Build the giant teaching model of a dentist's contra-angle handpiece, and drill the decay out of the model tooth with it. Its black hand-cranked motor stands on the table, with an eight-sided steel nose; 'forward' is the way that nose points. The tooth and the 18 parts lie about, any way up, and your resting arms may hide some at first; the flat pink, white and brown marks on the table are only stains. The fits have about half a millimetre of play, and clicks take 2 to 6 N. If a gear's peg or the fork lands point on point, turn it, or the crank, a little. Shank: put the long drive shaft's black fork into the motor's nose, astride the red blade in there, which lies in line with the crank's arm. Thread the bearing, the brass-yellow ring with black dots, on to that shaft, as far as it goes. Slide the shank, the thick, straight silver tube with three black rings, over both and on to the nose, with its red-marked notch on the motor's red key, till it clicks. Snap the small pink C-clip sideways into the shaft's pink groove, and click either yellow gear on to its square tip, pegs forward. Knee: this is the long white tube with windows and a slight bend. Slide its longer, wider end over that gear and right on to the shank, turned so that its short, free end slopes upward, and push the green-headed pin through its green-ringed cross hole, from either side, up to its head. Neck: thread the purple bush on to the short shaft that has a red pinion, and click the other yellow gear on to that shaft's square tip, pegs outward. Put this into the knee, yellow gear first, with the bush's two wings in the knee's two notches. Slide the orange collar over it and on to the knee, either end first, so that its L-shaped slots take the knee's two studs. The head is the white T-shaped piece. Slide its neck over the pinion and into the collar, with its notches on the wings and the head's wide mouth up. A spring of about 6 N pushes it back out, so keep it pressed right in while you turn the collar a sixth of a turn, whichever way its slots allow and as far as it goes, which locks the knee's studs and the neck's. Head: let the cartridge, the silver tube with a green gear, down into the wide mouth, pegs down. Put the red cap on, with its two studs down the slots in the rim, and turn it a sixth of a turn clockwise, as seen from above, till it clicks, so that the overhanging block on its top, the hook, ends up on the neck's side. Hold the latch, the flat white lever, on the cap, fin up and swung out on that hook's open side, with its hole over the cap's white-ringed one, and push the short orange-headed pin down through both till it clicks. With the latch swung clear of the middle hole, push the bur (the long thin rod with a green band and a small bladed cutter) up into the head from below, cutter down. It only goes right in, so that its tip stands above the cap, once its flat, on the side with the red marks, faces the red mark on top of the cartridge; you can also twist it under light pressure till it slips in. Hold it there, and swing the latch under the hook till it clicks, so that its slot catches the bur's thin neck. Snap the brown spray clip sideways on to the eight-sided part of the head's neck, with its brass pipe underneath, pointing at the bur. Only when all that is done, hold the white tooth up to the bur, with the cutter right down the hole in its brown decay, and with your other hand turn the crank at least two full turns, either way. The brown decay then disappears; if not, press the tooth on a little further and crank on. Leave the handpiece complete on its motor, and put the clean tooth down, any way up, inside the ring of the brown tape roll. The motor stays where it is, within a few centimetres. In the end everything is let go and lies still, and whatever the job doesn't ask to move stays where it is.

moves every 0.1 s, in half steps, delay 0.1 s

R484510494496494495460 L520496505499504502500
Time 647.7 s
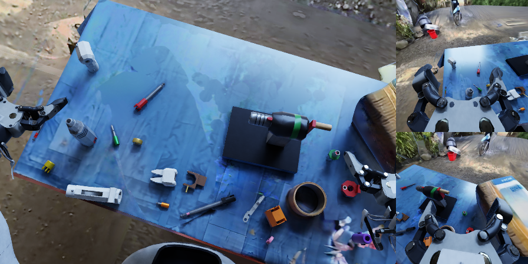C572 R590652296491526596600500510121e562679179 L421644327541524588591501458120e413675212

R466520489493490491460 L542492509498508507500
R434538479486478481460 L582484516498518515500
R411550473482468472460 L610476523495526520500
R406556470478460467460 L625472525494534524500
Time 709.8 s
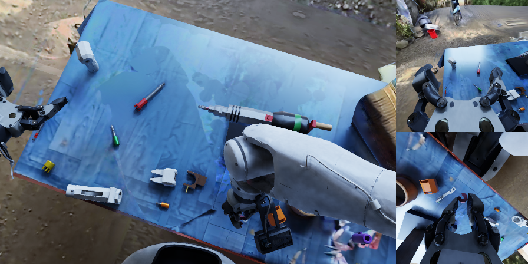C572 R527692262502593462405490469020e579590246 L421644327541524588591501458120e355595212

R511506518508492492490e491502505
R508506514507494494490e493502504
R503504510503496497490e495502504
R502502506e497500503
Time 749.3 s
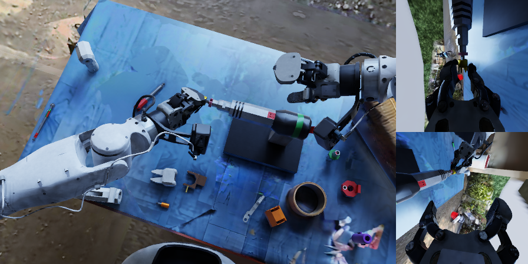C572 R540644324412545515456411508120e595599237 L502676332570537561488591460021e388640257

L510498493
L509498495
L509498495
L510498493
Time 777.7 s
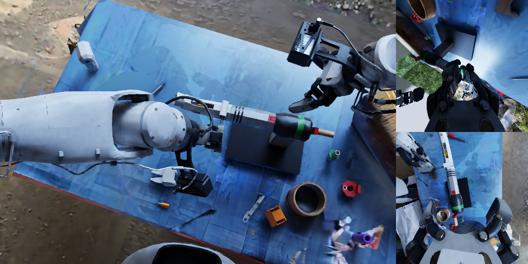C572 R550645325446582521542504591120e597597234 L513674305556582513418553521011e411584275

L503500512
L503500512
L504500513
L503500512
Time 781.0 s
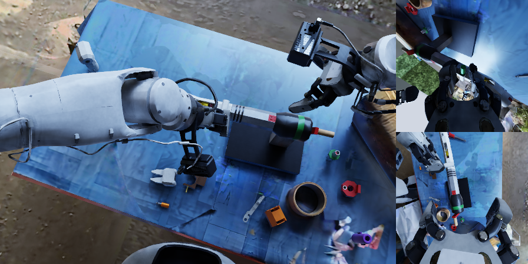C572 R550645325446582521542504591120e597597234 L515673313556582511418553521025e414584275

L467458495
L447474490507506502519
L435496483514512504519
L418534488518520512513
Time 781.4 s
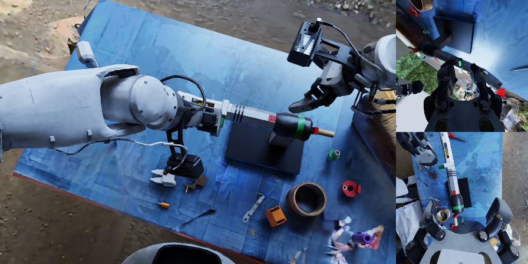C572 R550645325446582521542504591120e597597234 L505669311555583512418550528041e408581273

L412558498521528517500
L407572516519530524500
L407570532516528529500e494512502
L409564555515524531500e508514508
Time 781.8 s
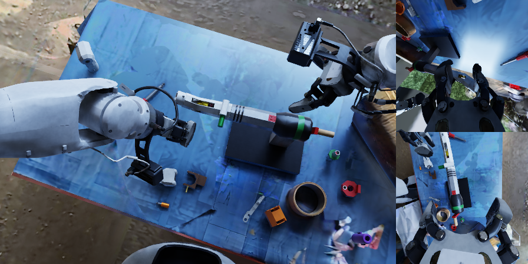C572 R550645325446582521542504591120e597597234 L488682314544589514421531553044e404581272

L415562559511524532500
L414560570509520533500
L415556574506518529500
L416552578505514526500
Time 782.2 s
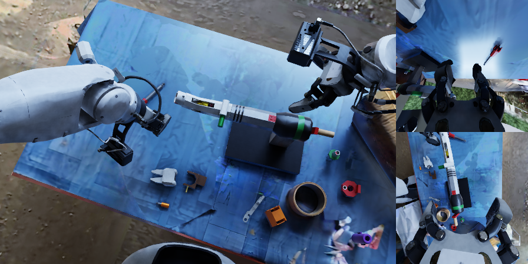C572 R550645325446582521542504591120e597597234 L471693327526595514426510567044e409584274

L417548582503510524500
L437534564502506516500
L457522547503504510500
L479512522
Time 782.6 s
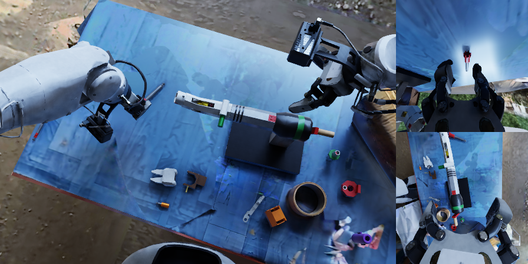C572 R550645325446582521542504591120e597597234 L458701339516598514430501571044e414590277

L492504508
hold
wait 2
L500508500500498500500
L502516501500496500500
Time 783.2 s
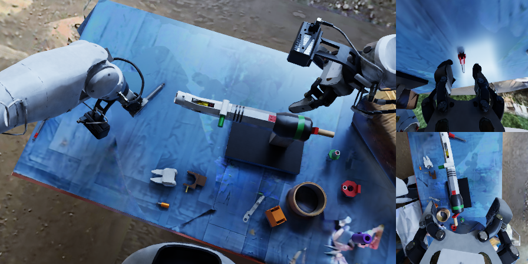C572 R550645325446582521542504591120e597597234 L457701340515598515430500571044e415592277

L507532502500494500500
L509542504499492498500
L509542502
L505536505
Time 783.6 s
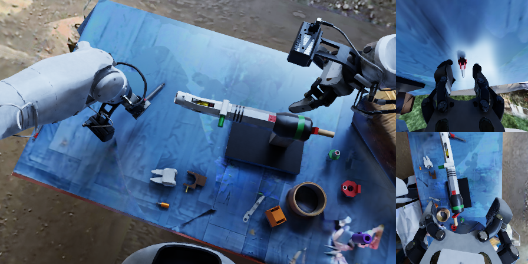C572 R550645325446582521542504591120e597597234 L458709340514598515427500569044e417596278

L505524505
L505518503
L505508503
L504502501
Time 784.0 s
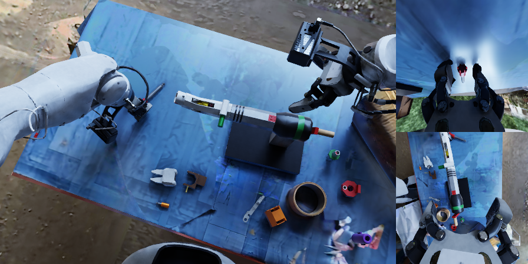C572 R550645325446582521542504591120e597597234 L458713341514598515427500568044e418600279

L504498501500500500460
L504498501500500500460
L502500501500500500469
L501500502500498500479
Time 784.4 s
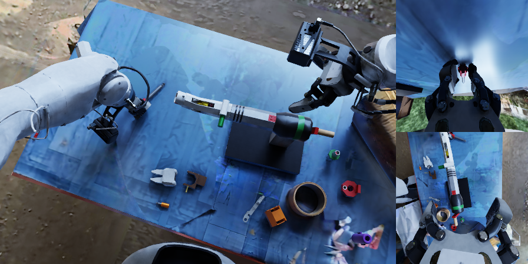C572 R550645325446582521542504591120e597597234 L459712341514598515427500569023e419600279

L502500501500498500479
L502498501499500498479
hold
hold
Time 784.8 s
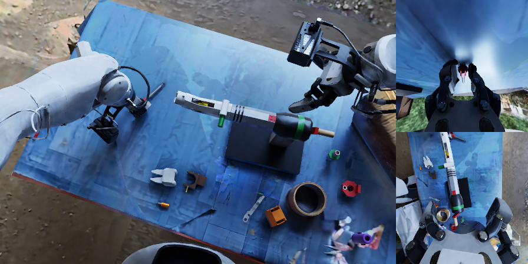C572 R550645325446582521542504591120e597597234 L459712341514598514427500569023e419600279

hold
hold
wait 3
R505508480502502501460 L500488500
R511516459503506503460 L500474500
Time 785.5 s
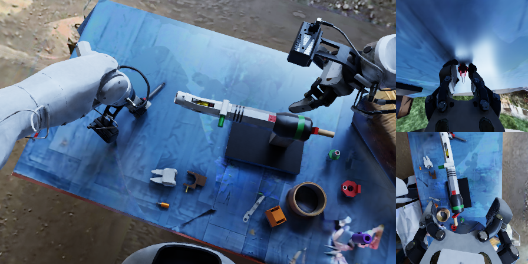C572 R550645324447581522543503590109e600598230 L459712341515598514427501568023e418599278

R521528419505512505460 L500466500
R527538390510516506460 L502468499
R533546374512520507460 L502482499
R533548372515524508474 L502492499
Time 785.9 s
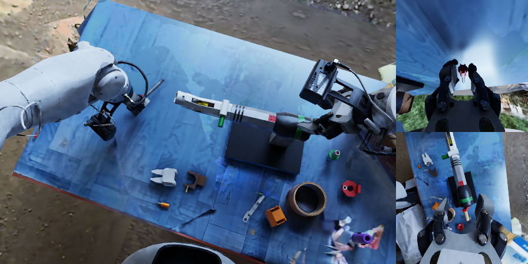C572 R557652306448578535554499584047e612604208 L459706341515598515427501568023e417596278

R534550376517528510489
R536552378517532510500
R539554381518536512500
R540556385520540513500
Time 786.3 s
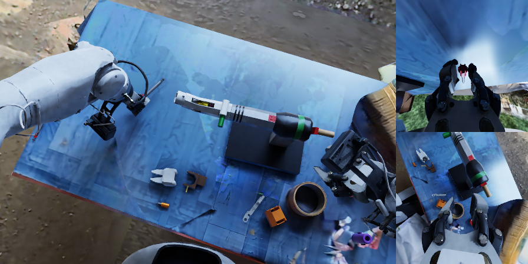C572 R566661283454568558572491568037e614612172 L459706341515598514427501569023e417596278

R546560389521544515500
R546560391521544517500
R552562398521546517500
R556566405521548517500
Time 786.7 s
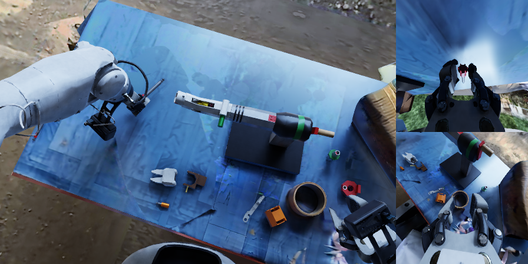C572 R577672263470551581591489540037e600615139 L459706341515598514427501569023e417596278

R563570414521548517500
R568574418521550517500
R577578428521546515500
R580578438521542515500
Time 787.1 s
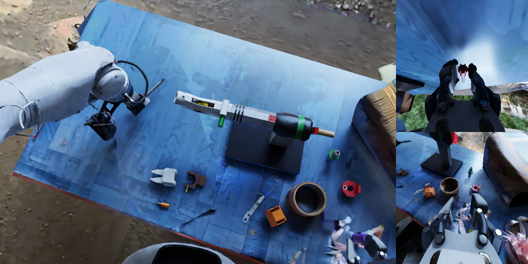C572 R591685248496533594600495506037e585617126 L459706341515598514427501569023e417596278

R565564459515530510500
R547548474508520506500
R523520493505510503500
R508506498
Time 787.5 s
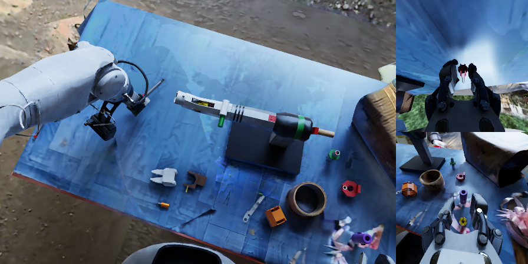C572 R602694242510527596600499490037e582623125 L459706341515598514427501569023e417596278

hold
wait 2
R500504508
R500508515502498499500
R499516527502494499500
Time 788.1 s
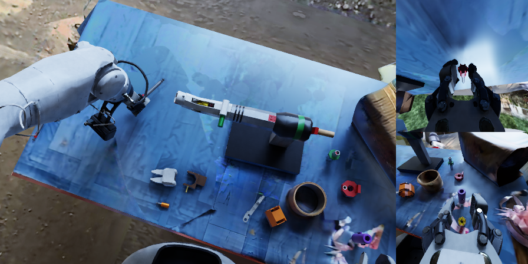C572 R602695243510526596600500490037e582625126 L459706341515598514427501569023e417596278

R500520535502494499500
R500520537
R501520533
R501514525
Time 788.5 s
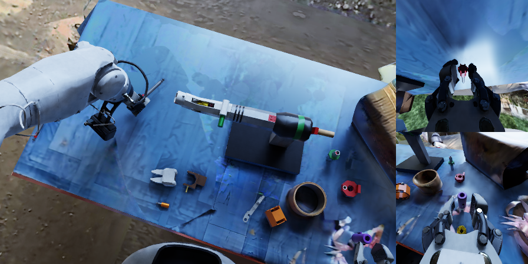C572 R602699249507525597600499493037e586630129 L459706341515598514427501569023e417596278

R500508516
R500504508
R501504504
R501502502500498500464
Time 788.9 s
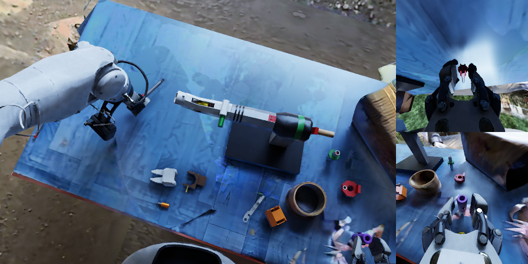C572 R602700251507524597600500493037e587632131 L459706341515598514427501569023e417596278

R500502500500498500464
R500500500500500500477
R500500500500500500477
R498500501500500500477
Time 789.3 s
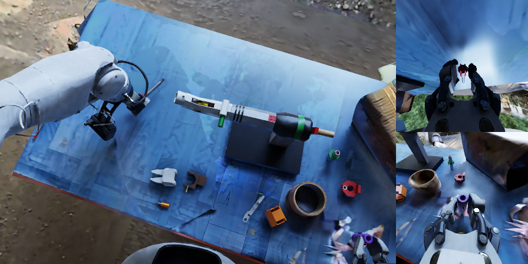C572 R602700251507525597600500493024e587632131 L459706341515598514427501569023e416594278

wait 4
R499488502 L505492480499500496490
R499476502 L509484460498500492490
R482454518497496505490 L522468423490502480490
R464442533494492510490 L533456395486504471490
R433432558492484517490 L538448385481504462490
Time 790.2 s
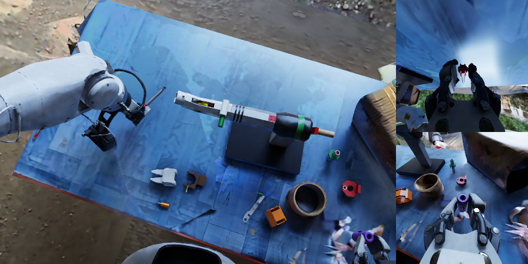C572 R599693254504527596600504495024e589629132 L462701327526596509428513568023e407590275

R415436574490478524490 L543446386479506454490
R405434583489472528490 L542444397477506448490
R407432582488470530490 L543444403475504447490
R409432582486468533490 L546444414474504443490
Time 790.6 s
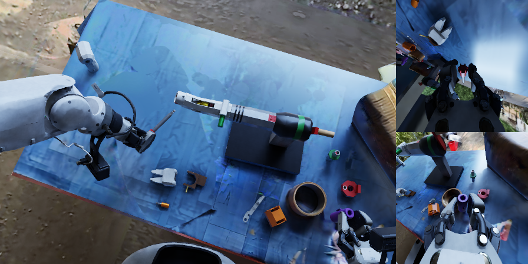C572 R581682269481536591596525510024e598627140 L471690306558581492442548566023e391589268

R411432581485466533490 L548444420471506442490e445550474
R415434580485466533490 L547446431471506442490e460558484
R418436579485466533490 L549446438471504440490
R418442577483466534490 L553444452471504440490
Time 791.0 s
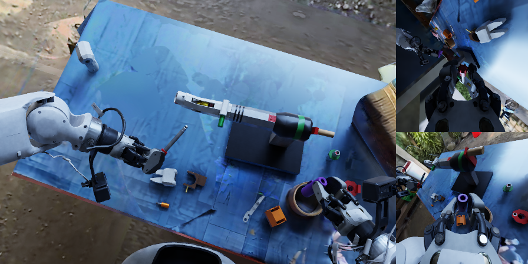C572 R562670284451537579581553526024e611621162 L481677290585546475473580554023e384598265

R420444577483466534490 L553444460471504440490
R420446577482468532490 L565440471472506444490e523582514
R420450577481468530490 L571440478472506446490e523600508
R415450576481468530490 L560448491480504458490
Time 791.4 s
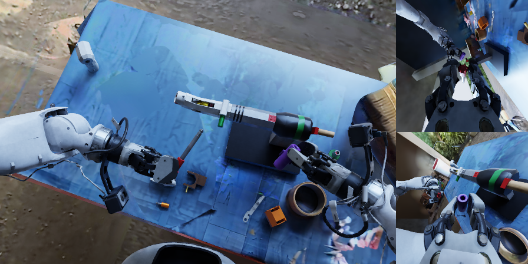C572 R545657299425529559556576533024e615604195 L494663284594501467512592537023e386610266

R414450578483470530490 L543466498486502473490
R410448579485472529490 L524480504494500487490
R408448580487476527490 L509494502
R418458565491482519490 Le490526486
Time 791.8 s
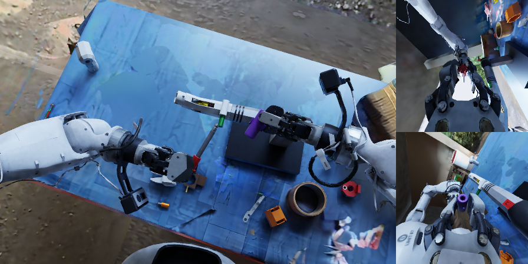C572 R528646315410517540531590532024e607598221 L499659284593488466523592531023e389621266

R428468545494486514490 Le487532483
R455486519496492509490
R475500499
R493504496
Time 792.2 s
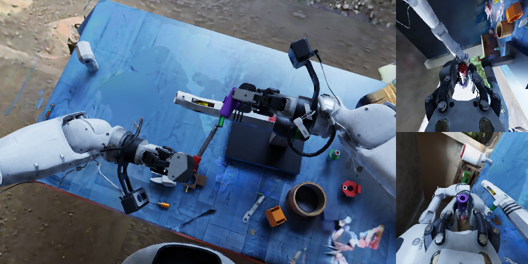C572 R518642320407512534523592531024e600599231 L499659284593488466523592531023e387624264

R497500497 Le496514493
Le496512493
hold
hold
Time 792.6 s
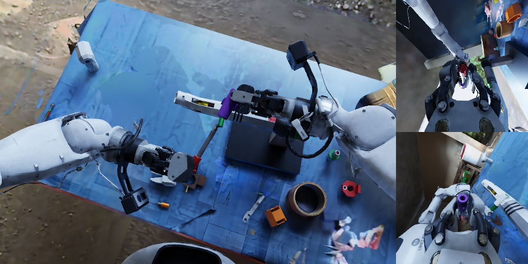C572 R517642319407512534523592531024e600600232 L499659284593488466523592531023e387625264

hold
R498502499502498501490
R497502497507498504490
R497504497507498504490
R497504497505498505490
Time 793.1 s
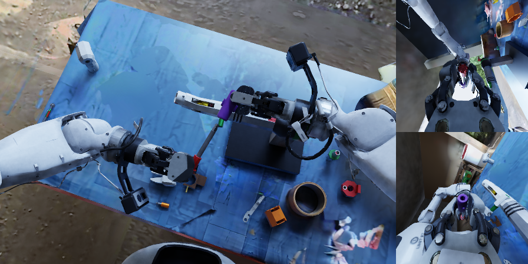C572 R517643318406509533520592534024e600601232 L499659284593488466523592531023e387625264

R498504499508498506490
R498504499508498506490e504530499
R495506495e507528494
R494504493
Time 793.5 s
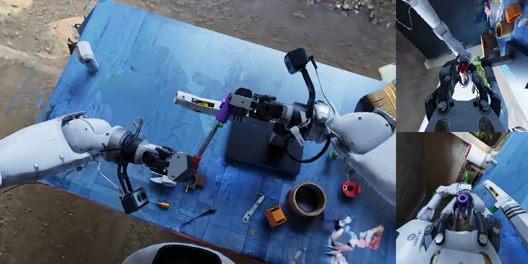C572 R517644318405504532517591538024e600604232 L499659284593488466523592531023e387625264

R493502491
R490502488
R493504490
R493504490e508516492
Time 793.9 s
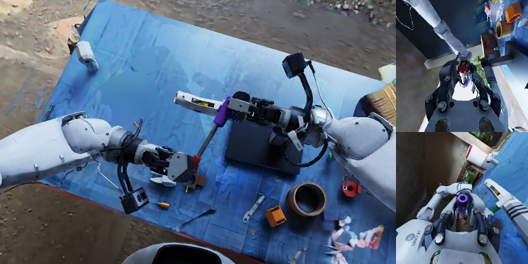C572 R515645315405504532516591538024e601606230 L499659284593488466523592531023e387625264

R493504491e509518489
R493504490
R493504490
R493504490
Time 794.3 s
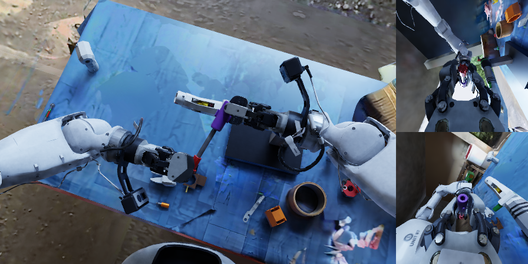C572 R514646314405504532517591539024e603608229 L499659284593488466523592531023e387625264

R490506488
R490506488
R492506488e506514492
R493506490e507516490
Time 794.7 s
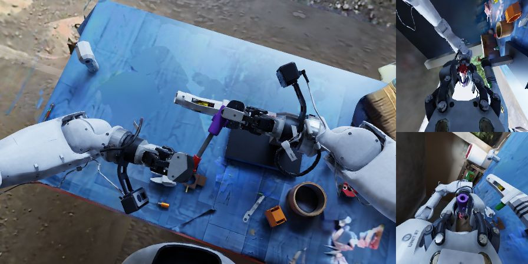C572 R512647312405504532517591539024e603608228 L499659284593488466523592531023e387625264

R493504490
R493504490
R492504488
R492506488
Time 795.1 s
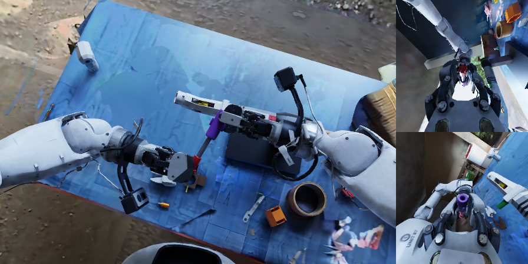C572 R511647310406504533517591539024e604610227 L499659284593488466523592531023e387625264

R490506488
R490506488
R493506490
R492506488
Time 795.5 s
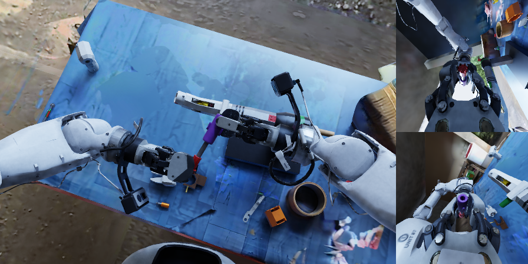C572 R510648308405504532517591539024e605610226 L499659284593488466523592531023e387625264

R492506488e506514492
R492506488e506514492
R492506488
R490506486
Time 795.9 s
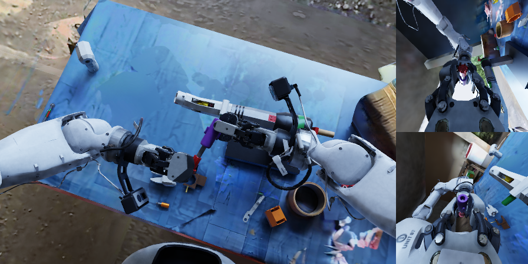C572 R509649306406504533517591539024e606612225 L499659284593488466523592531023e387625264

R490506488
R490506488
R490506486
R490506486
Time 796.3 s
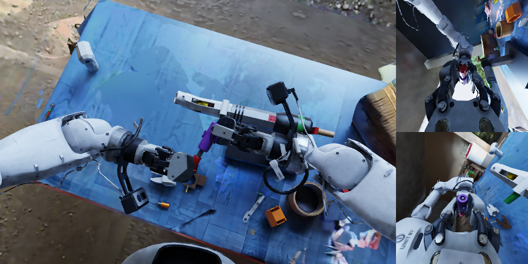C572 R507650304406504533517591539024e606612225 L499659284593488466523592531023e387625264

R489506484
R489508484
R489508484
R493504490
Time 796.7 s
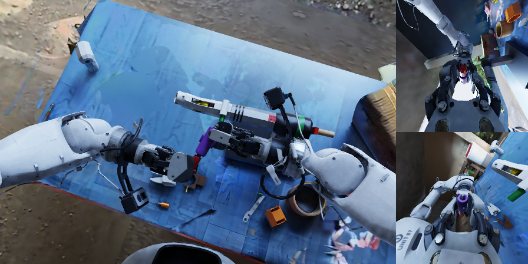C572 R506651302406503533517591539024e606612224 L499659284593488466523592531023e387625264

R496502495
R497502497
R497502497
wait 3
R499500498500498500516
R499500498500498500516
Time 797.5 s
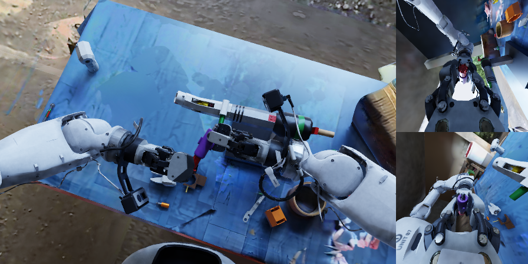C572 R506652301405504532517591538025e606613224 L499659284593488466523592531023e387625264

R500500500500500500514
hold
hold
hold
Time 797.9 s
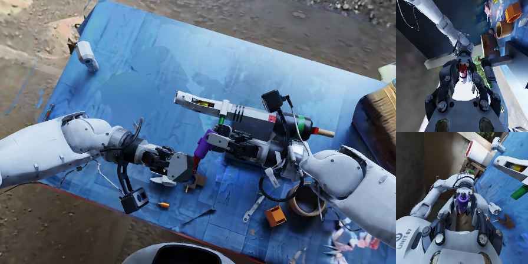C572 R506652301405504532516591539038e607613223 L499659284593488466523592531023e387625264

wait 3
R508500498
R515500496
R540500487
R559498481499502498500
R580512465495504491506
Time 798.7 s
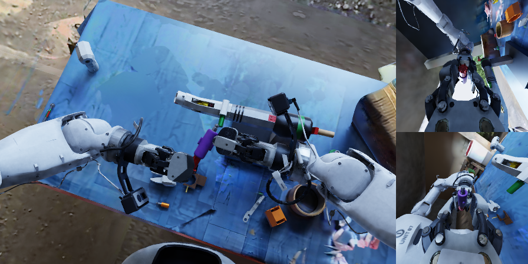C572 R512652298405505532517591538038e609612218 L499659284593488466523592531023e387625264

R588524450493504483506
R595540438489504474500
R595546432484506467500
R593546430483506461500
